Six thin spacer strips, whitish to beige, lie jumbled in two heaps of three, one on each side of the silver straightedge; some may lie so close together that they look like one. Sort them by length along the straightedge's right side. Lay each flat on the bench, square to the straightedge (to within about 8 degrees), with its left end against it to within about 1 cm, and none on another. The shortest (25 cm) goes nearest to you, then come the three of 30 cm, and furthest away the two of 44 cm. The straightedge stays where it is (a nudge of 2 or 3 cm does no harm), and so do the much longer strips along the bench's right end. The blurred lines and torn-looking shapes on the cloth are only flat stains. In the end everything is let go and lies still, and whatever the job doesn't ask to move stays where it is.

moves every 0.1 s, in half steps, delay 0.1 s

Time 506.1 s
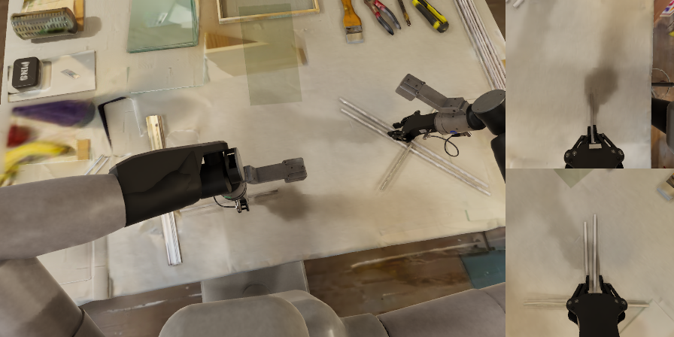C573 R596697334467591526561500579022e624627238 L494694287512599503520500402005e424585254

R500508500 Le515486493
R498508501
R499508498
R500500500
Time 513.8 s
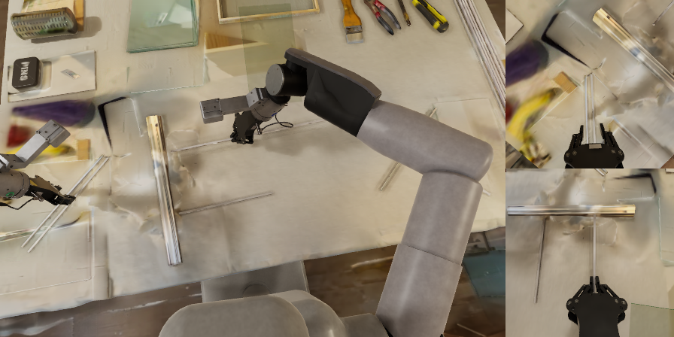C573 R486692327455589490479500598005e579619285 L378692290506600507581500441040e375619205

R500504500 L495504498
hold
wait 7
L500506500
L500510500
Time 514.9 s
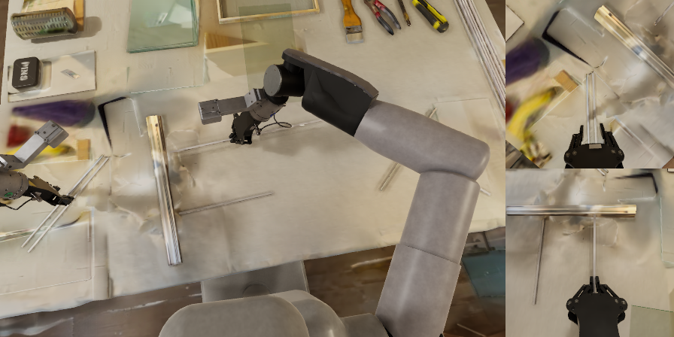C573 R486692327455589490479500598005e579620285 L377693290505600507581500442040e375619205

L503510501
L503510501
L501510502
L501510502
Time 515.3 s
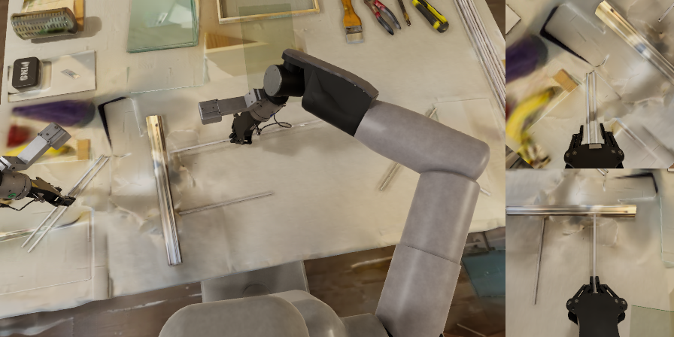C573 R486692327455589490479500598005e579620285 L377696290505600507581500442040e375619205

L501510502
L501512502
L501512502
L501508502e499512498
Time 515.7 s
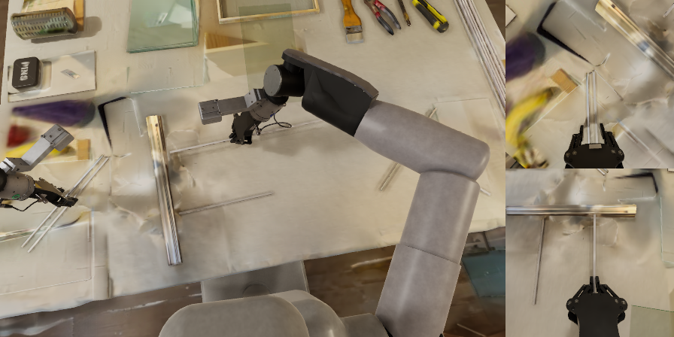C573 R486692327455589490479500598005e579620285 L378698290505600507581500441040e375620205

L501506502e498512496
L502508499
L502508499
L501506502
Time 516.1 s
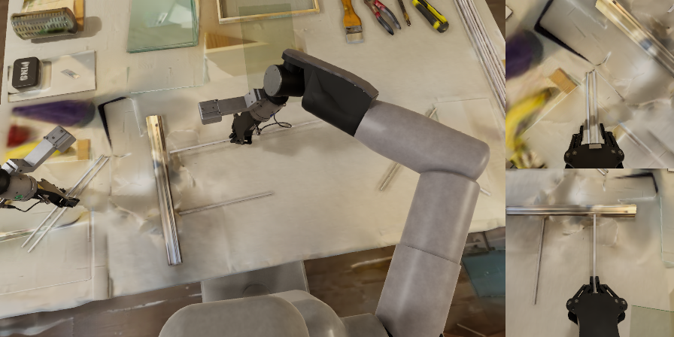C573 R486692327455589490479500598005e579620285 L378699290505600507581500441040e375621205

L500506500
L501510497
L500500500
L500500500500500500500
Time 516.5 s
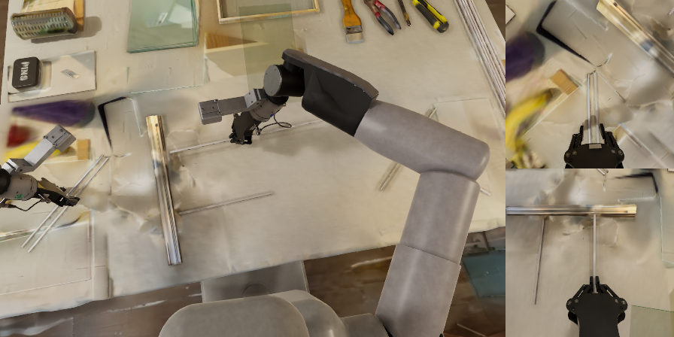C573 R486692327455589490479500598005e579620285 L377700291505600508581501441040e375621205

hold
hold
R499514503500498496497 L500504500
R498530505502498490497 L500506500
R496532502502498490497 L501510497500500500460
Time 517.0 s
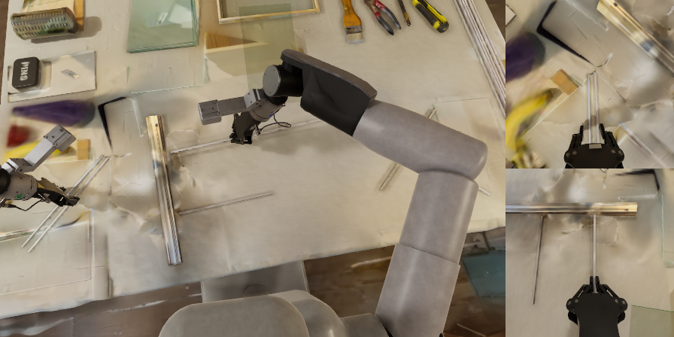C573 R486694327457590491479500598005e578620286 L377700291505600508581501442040e375621205

R496526500501498493497 L501514497500500500460
R491514500 L498512496498500501472
R500500500 L500500500
R500500500 L500500500500500500500
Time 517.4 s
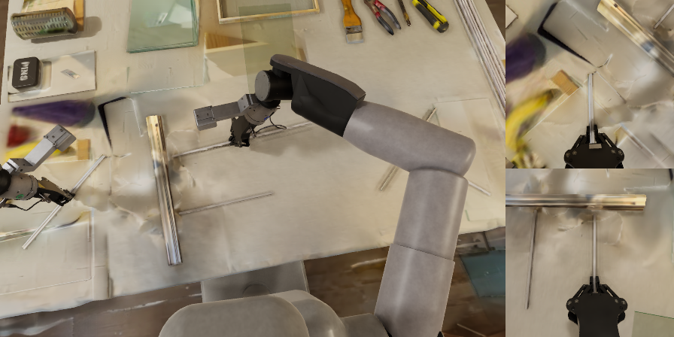C573 R485698327461592491478500597005e574620287 L377700292505600509581501441010e375622205

hold
L502500499500500500514
hold
L502500499500500500496
